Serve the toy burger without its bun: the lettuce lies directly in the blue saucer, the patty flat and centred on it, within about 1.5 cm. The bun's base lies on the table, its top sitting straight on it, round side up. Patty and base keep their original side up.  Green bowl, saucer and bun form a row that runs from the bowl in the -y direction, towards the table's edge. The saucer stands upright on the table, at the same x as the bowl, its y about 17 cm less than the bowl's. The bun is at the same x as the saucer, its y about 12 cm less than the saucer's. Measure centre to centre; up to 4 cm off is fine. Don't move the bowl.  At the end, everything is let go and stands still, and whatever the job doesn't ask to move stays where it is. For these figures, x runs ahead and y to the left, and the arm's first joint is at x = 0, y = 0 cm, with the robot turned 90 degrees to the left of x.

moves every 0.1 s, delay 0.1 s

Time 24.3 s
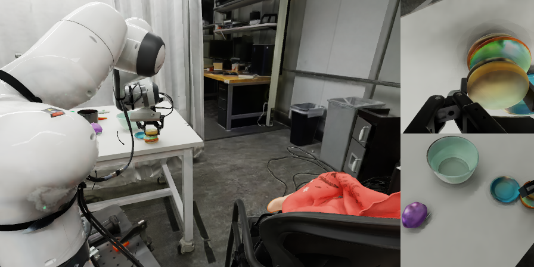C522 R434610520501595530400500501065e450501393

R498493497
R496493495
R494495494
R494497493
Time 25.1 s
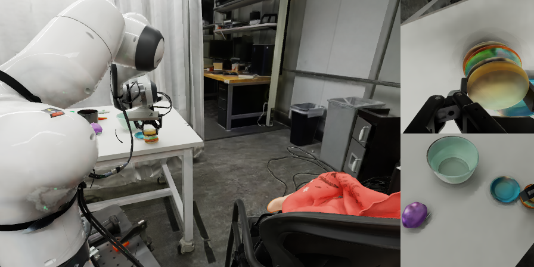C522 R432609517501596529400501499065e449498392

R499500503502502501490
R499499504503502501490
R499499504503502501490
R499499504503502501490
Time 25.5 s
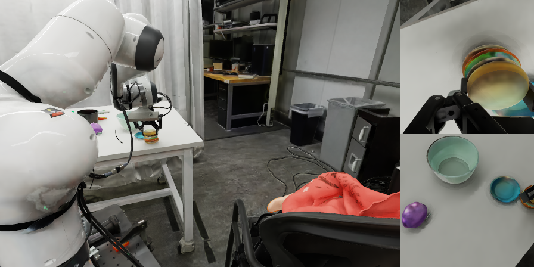C522 R432609517500596529400500499065e449498392

R499499503502502500490
R500500502
R501500502
hold
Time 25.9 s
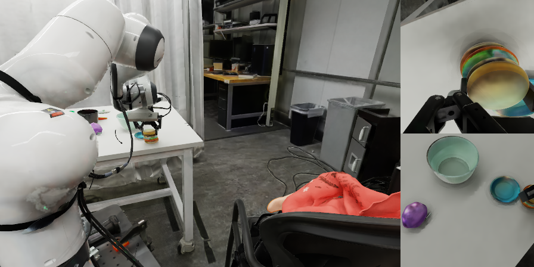C522 R432609517500595531400499501065e450498392

hold
hold
hold
hold
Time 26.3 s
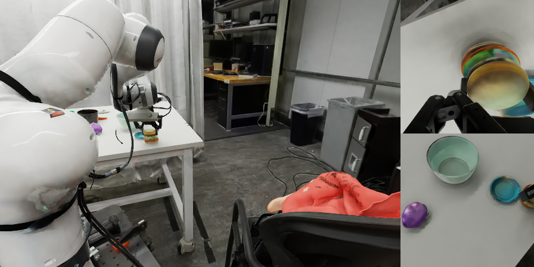C522 R432609517500595531400500501065e449498392

hold
hold
hold
hold
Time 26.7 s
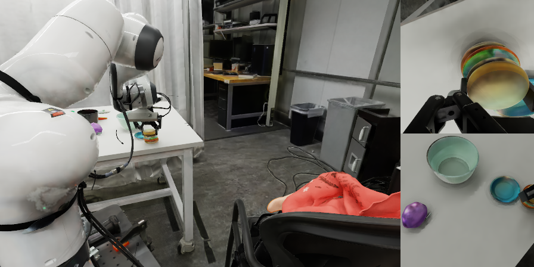C522 R432609517501595531400501501065e449498392

hold
R500501501
R500502501
R500503501
R500503501
R499503501500500501524
R499503501500500501524
R499503501500500501523
R499503501500500501515
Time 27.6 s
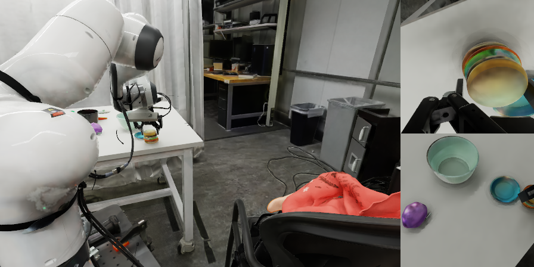C522 R432609517501595531400501501082e449498392

R499503501500500501506
R499503501
R499503501
R499502501
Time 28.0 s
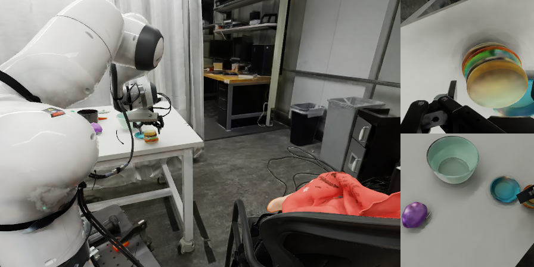C522 R432609517501595531400501501088e449498392

hold
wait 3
R500504501
R500509500
R500511499
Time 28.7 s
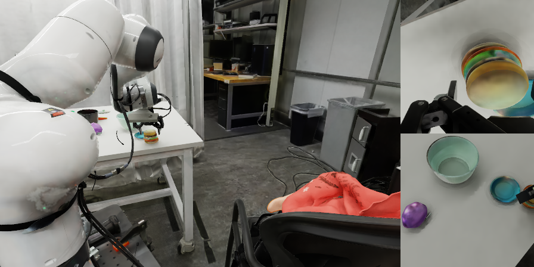C522 R432610517501595531400500501088e449499392

R501512499
R502511500
R502510500
R502507501
